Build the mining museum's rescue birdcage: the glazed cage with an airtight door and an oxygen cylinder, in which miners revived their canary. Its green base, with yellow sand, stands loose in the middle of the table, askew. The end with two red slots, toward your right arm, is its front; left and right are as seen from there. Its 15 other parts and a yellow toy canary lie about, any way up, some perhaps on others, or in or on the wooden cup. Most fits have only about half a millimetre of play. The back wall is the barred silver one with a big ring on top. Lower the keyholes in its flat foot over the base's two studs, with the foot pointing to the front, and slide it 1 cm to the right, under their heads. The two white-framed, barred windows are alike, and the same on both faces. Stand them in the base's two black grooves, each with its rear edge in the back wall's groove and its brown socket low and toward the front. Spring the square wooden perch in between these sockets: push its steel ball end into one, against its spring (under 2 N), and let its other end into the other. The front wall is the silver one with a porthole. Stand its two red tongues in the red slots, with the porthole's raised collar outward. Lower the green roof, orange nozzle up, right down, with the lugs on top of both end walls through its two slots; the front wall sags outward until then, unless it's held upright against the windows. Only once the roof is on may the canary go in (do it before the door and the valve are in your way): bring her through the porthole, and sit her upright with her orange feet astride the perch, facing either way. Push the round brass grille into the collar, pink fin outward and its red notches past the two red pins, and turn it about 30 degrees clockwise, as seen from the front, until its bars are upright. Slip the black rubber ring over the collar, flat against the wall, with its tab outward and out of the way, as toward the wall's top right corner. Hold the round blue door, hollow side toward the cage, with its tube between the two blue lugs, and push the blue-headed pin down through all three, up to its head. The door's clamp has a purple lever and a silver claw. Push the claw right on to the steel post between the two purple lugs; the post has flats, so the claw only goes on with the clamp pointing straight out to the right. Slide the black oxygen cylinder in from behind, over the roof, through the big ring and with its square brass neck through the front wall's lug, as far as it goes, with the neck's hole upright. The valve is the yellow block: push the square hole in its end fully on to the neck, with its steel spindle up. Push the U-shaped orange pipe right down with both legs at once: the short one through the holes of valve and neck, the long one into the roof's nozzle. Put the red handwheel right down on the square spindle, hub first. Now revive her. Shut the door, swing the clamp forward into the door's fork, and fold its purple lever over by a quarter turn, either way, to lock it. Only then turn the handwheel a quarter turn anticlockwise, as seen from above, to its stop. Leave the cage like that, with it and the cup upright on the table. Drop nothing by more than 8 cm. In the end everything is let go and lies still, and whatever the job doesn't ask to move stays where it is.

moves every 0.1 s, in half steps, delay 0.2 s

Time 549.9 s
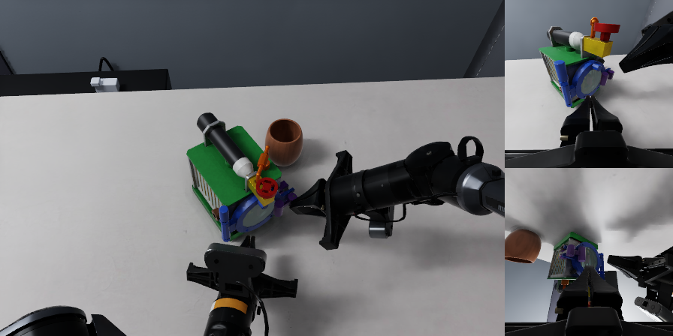C554 R517652339430568520474501403000 L500662328516533593599499483000

R495474405514454473500 L464504467473494462500
R503480412514456471500 L466502469475496462500
R510484419516458469500 L468502469475498462500
R516486427518460469500 L468502467475498462500
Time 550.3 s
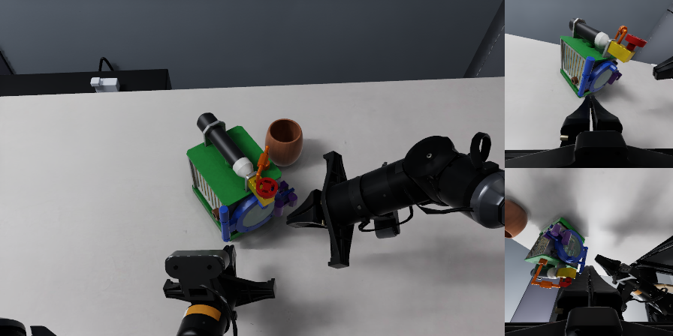C554 R515643326434574513499516401000 L491660323518541590596475492000

R519490433519462467500 L468502467475498462500
R523492442519464465500 L468502467475498464500
R526494448519464463500 L468502467475498464500
R531498458521466462500 L474502470478498468500
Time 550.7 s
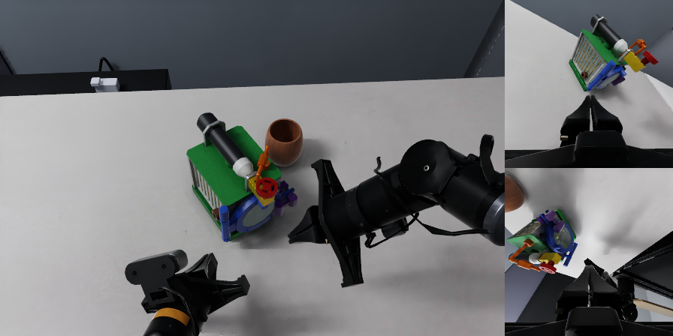C554 R515638317443581510520526406000 L483659319523547585588453502000

R535500465521468460500 L480504472482500474500
R536500475521470460500 L493506481489502485500
R537500483521472458500 L503506488493506493500
R537500491523472458500 L509506493496506500500
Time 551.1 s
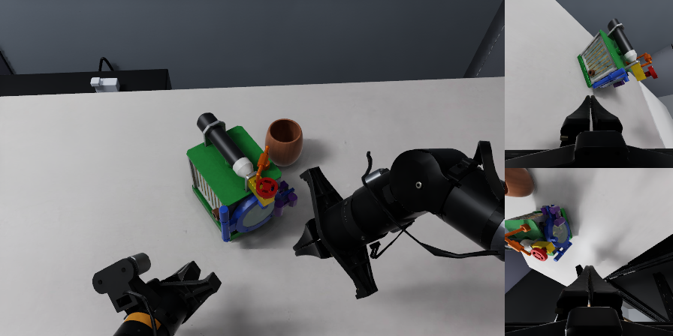C554 R517636313453588512538532413000 L478658316528551582579439511000

R538500497524474456500 L509506491498506502500
R536500507526476456500 L509504493498506502500
R533498513526478456500 L507504493
R530500520528480454500 L506504494
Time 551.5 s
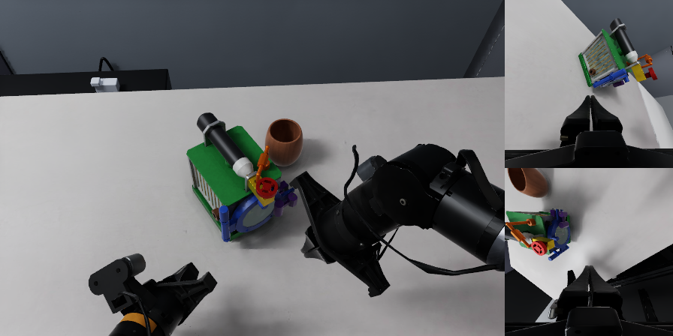C554 R520634312470593519559534426000 L477658315529551581577437512000

R528502526526482454500 L504504496
R522506532526482452500 L504502496
R517504535528484452500
R511502539530484452500
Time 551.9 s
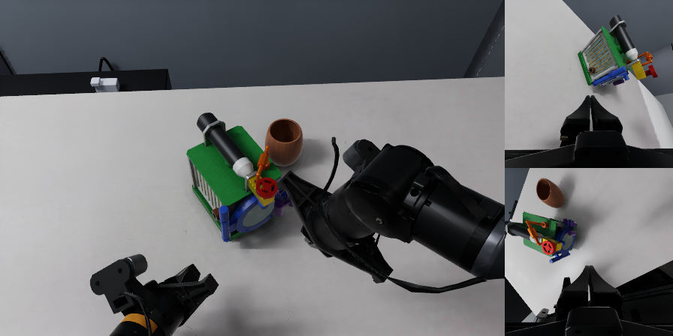C554 R520632316485594532572533439000 L478659314530552580577437512000

R507502541530484452500
R501500542532484454500
R495500544532484454500
R487500541534486455500
